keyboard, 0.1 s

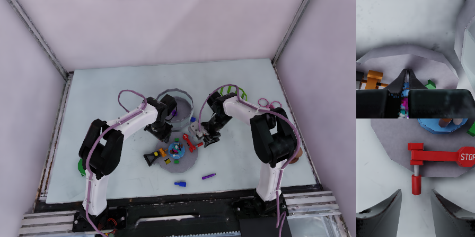R 94 882 380, -57 74 -36, -53 0 85, 36. L -71 889 393, -7 100 5, 61 0 80, 0. Camera 923, -1 87 49, 100 1 0

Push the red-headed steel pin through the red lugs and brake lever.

R> f1 L> f3 w1
